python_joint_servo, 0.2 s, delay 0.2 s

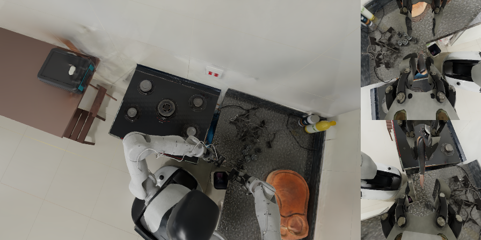R joints -109 60 102 -107 -18 -40 -33, 391 -92 241, 4 82 -57, 97 11 22, 62. L joints 114 62 -123 -119 -10 -17 6, 382 -14 247, 23 -76 -61, -97 -11 -22, 20. Camera 233 165 1406, 17 14 -98, 63 -78 0
right.servo_j([-1.900, 1.048, 1.783, -1.874, -0.317, -0.704, -0.575])
right.gripper.move(0.062)
left.servo_j([1.982, 1.074, -2.141, -2.083, -0.169, -0.290, 0.103])
left.gripper.move(0.020)

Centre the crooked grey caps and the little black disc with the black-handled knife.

left.servo_j([1.973, 1.107, -2.184, -2.067, -0.226, -0.288, 0.079])
left.gripper.move(0.000)
